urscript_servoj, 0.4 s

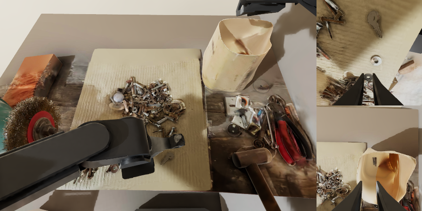R joints -82 7 72 -45 -69 -35 70, 698 -87 265, 44 1 -90, 2 -100 0, 22. L joints 69 -36 -97 89 66 -19 -71, 417 153 61, -1 1 -100, -98 -21 1, 14. Camera 355 109 507, 42 -2 -91, 0 -100 1
servoj([-1.4249, 0.1228, 1.2644, -0.7819, -1.1985, -0.6029, 1.2295]) # right
rq_move(198) # right
servoj([1.2061, -0.6204, -1.6898, 1.5581, 1.1534, -0.3383, -1.2332]) # left
rq_move(220) # left

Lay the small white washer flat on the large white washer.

rq_move(197) # right
servoj([1.1775, -0.6271, -1.7030, 1.6052, 1.1145, -0.2859, -1.2033]) # left
rq_move(229) # left
